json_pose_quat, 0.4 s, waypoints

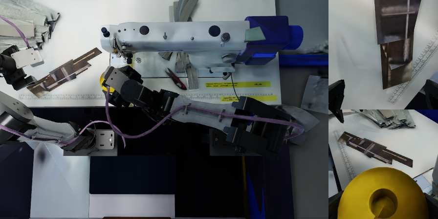R 195 165 152, 46 77 -45, 86 -51 2, 78. L 245 477 107, 8 -9 -99, -88 -47 -3, 85. Camera 23 -21 853, 11 2 -99, 0 -100 -2
{"right": {"position": [0.195, 0.165, 0.152], "rotation": [0.254, -0.737, -0.426, -0.459], "gripper": 0.078}, "left": {"position": [0.245, 0.477, 0.107], "rotation": [0.017, 0.855, -0.516, 0.058], "gripper": 0.085}}

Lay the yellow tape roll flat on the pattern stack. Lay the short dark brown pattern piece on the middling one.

{"right": {"position": [0.208, 0.229, 0.132], "rotation": [0.241, -0.748, -0.428, -0.446], "gripper": 0.073}, "left": {"position": [0.232, 0.507, 0.136], "rotation": [0.078, 0.857, -0.493, 0.127], "gripper": 0.086}}
